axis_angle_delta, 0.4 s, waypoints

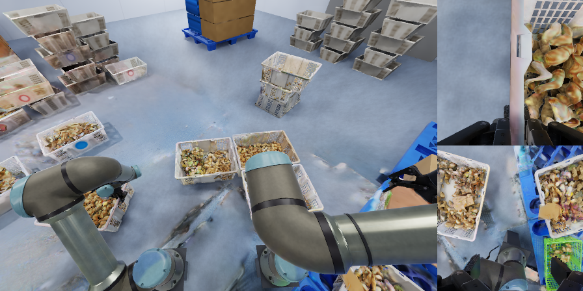R 111 -527 745, -6 19 -98, -94 -34 -1, 88. L 391 657 153, -21 2 -98, 11 99 0, 16. Camera -41 8 1238, 63 -1 -78, -3 -100 -1

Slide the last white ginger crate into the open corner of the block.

right position: 0.0 0.0 0.0; rotation: -0.97 -0.17 0.17 0.1; gripper: 8.7
left position: -0.1 -1.0 0.4; rotation: 0.19 -0.75 -0.64 0.6; gripper: 0.0
